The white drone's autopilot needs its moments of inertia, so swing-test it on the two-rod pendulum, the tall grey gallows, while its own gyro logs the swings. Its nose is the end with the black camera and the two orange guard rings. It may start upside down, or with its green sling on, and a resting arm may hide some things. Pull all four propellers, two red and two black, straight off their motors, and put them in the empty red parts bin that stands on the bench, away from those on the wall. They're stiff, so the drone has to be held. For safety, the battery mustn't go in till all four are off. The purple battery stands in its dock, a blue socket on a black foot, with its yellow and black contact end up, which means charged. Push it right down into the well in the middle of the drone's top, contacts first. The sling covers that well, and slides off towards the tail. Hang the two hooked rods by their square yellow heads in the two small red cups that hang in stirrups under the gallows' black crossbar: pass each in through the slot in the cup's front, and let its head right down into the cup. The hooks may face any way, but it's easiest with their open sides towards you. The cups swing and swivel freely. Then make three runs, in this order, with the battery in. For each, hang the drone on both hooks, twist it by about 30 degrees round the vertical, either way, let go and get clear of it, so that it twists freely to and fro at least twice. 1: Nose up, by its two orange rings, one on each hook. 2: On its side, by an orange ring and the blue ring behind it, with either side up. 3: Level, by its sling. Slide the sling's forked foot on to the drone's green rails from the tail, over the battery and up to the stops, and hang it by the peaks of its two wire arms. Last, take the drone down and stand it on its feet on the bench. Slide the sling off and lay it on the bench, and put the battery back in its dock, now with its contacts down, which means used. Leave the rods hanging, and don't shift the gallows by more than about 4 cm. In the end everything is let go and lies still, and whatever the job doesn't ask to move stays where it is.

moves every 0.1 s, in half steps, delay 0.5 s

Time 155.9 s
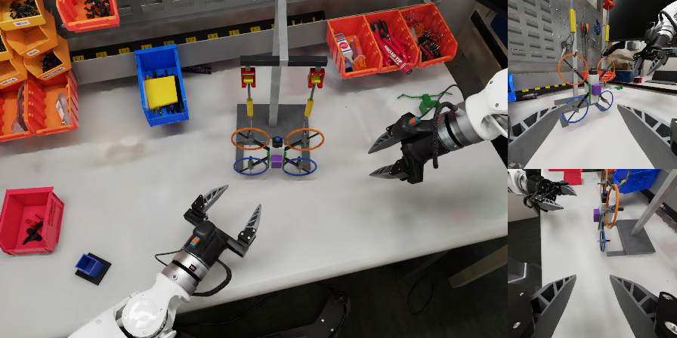C562 R560693355439579505507499600050e621612278 L494701341556502583583500444078e406664226

hold
hold
hold
hold
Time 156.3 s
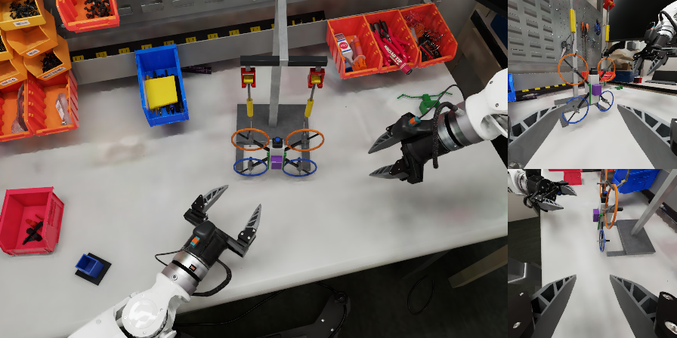C562 R560693355439579505507499600050e621612278 L494701341556502583583500444078e406664226

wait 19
L517498514495484503489
L534498529489468504489
L560488524489468502494
L560490524489468502500
L562490525487470501500
L562490527487470501500
L558488532491472502500
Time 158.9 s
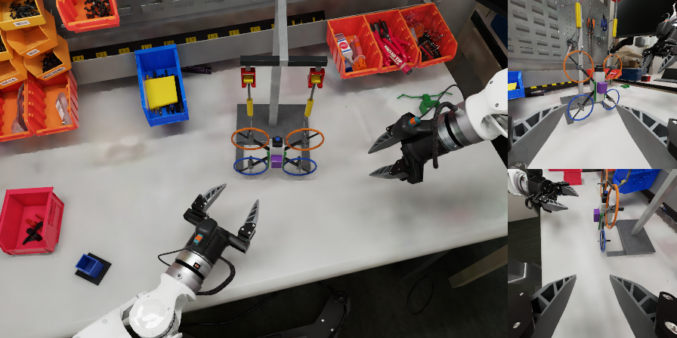C562 R560693355439579505507499600050e621612278 L494703344547506588588500453071e407665230

L553492537491474502500
L539498544494482501500e576544569
L528498546498490500500e555536538
L510506537498490500500
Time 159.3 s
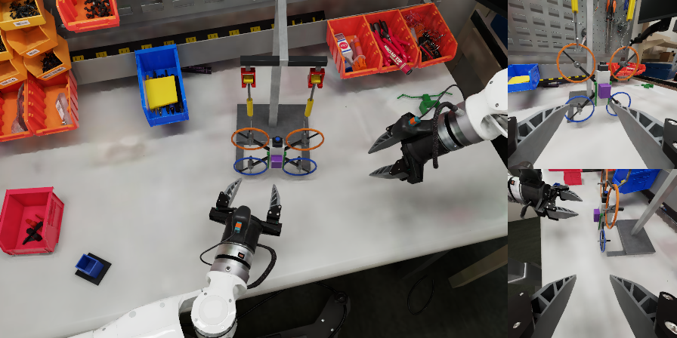C562 R560693355439579505507499600050e621612278 L502702350522516596598499478068e414674251

L507504530
L504504526
L498502524
L499500520e505512497
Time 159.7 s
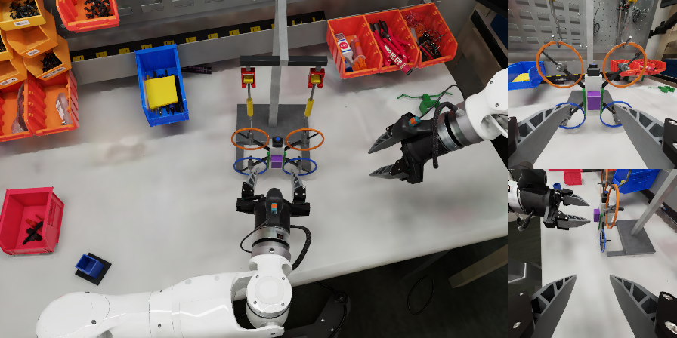C562 R560693355439579505507499600050e621612278 L511702358506522597600500494068e429682270

L500498518e505516495
L501502515
L498502516
L500502516
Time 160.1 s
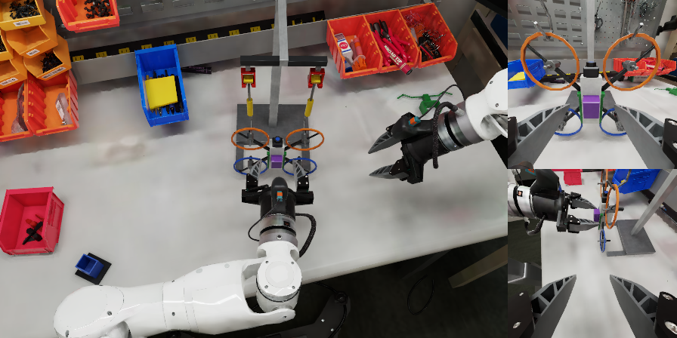C562 R560693355439579505507499600050e621612278 L512703363503523597600500497068e433684273

L500500510
L499496504500500500460
L500496502500500500460
L500496502500500500460e501508496
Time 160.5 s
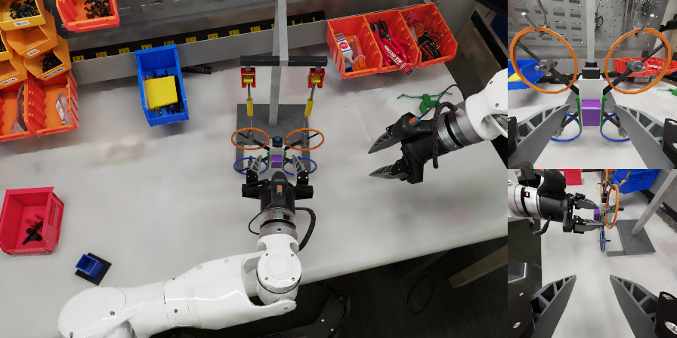C562 R560693355439579505507499600050e621612278 L512704367503523597600500497068e434686272

L500496502500500500462e503508497
L500496502502500500462
L500496502502500500462
hold
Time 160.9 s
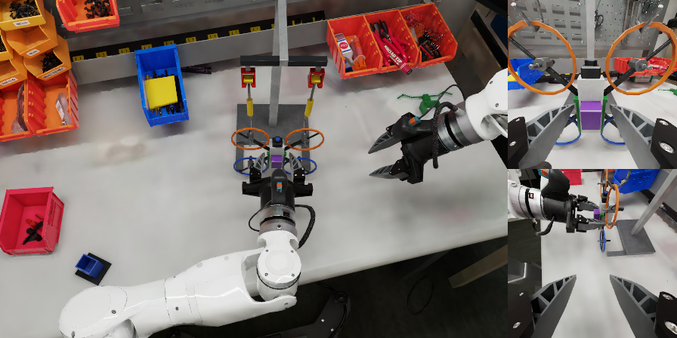C562 R560693355439579505507499600050e621612278 L512704368503523597600500497047e435686273

hold
hold
hold
hold
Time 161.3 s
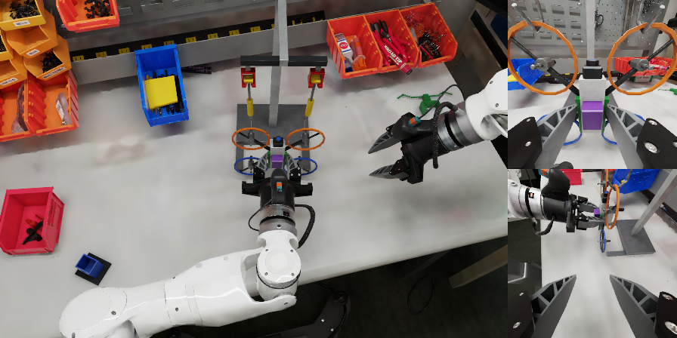C562 R560693355439579505507499600050e621612278 L512704368503523597600500497039e435687272

hold
L501490496
L500480492
L501474488500502498490
L498474489
L498484475501502496490
L498492463501502494490e489520477
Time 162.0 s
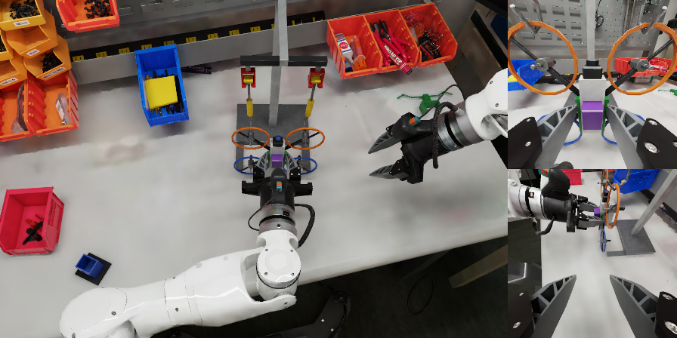C562 R560693355439579505507499600050e621612278 L512704368503523597600500497039e435687272

L499500459499500494490e492528473
L500508467
L502502476500500484490
L502500482499500471490
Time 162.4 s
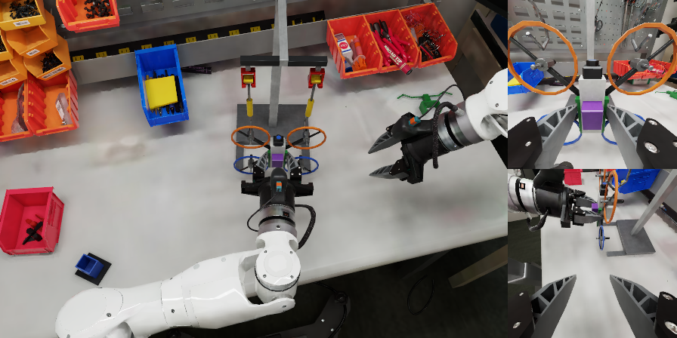C562 R560693355439579505507499600050e621612278 L512700367504523597600500496039e434686272

L501500488498500467490
L501500494498500463490e494532464
L501502496499500461490e495534460
L499504494497498460490
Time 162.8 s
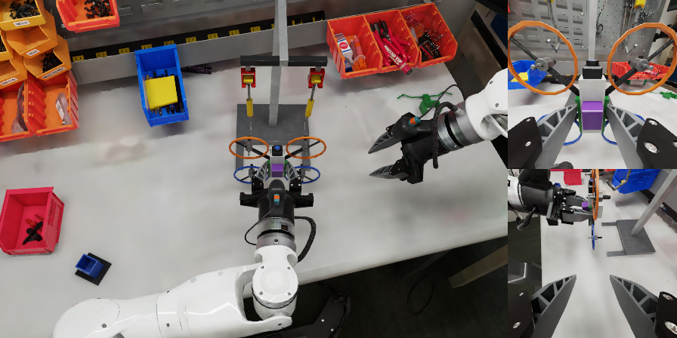C562 R560693355439579505507499600050e621612278 L512699359505522597600494496039e432690267

L499504494497498462490
L501502496498500463490
L501502496498500463490
L499502496498498463490
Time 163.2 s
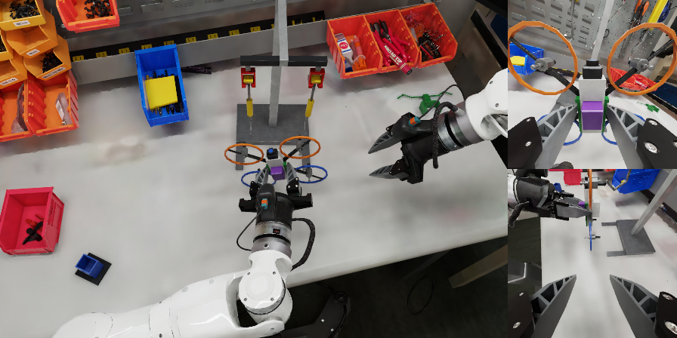C562 R560693355439579505507499600050e621612278 L512698358511520597595469496039e430694262

L501500494498498463490
L501502494497500460490
L501502496497500460490
L499500498498498463490e508528465
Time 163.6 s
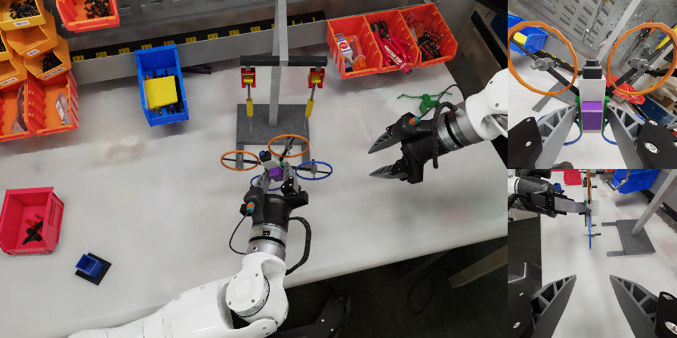C562 R560693355439579505507499600050e621612278 L513698357516517597583444496039e429698256

L501502496498498463490e511530463
L501504496497500460490
L501504496497500460490
L499502498499498461490
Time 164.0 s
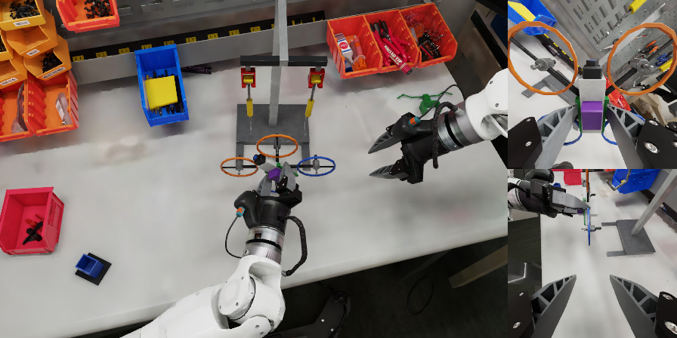C562 R560693355439579505507499600050e621612278 L513697356519513597564423497039e429701250

L501502496499498461490
L501502496498500463490
L499502496498500463490
L497502497497498460490e535534457
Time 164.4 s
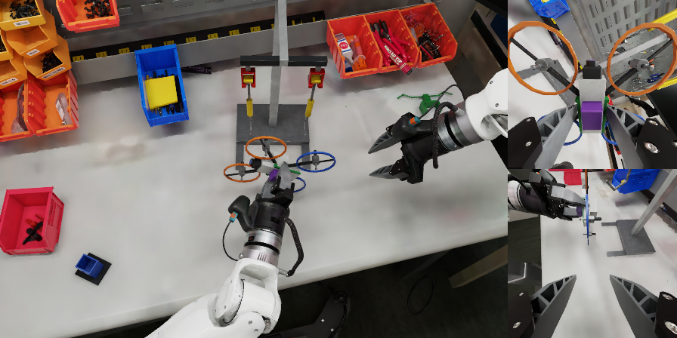C562 R560693355439579505507499600050e621612278 L514696356522507597540408498039e431706244

L499504498497498477490e527526471
L500506498497500493490
hold
hold
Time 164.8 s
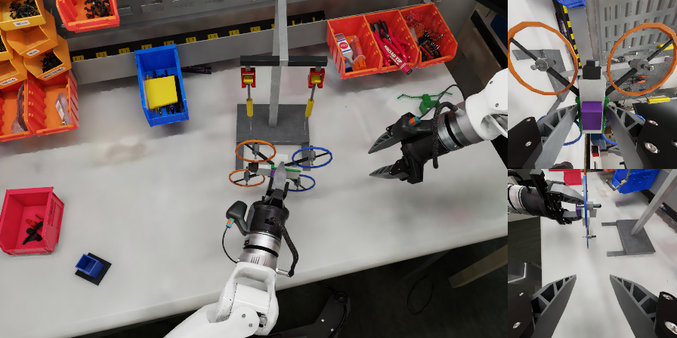C562 R560693355439579505507499600050e621612278 L514696355523501597513401498039e433710238

hold
L501500523
L502500546
L498494534
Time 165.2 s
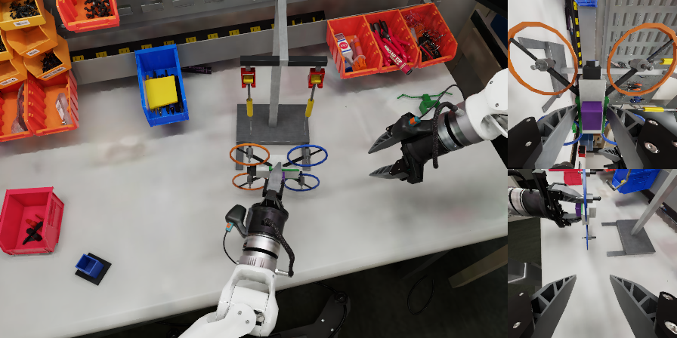C562 R560693355439579505507499600050e621612278 L514696355522499598500400499039e437714234

L499492531
L502496533
L500496535
L501494521
L501502515
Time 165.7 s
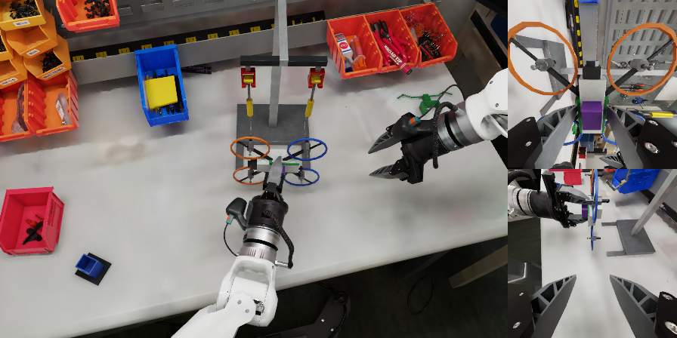C562 R560693355439579505507499600050e621612278 L514697360522500597500400500039e439715236

L502510511
L500514510e513508497
L502512509e513508497
L501512506
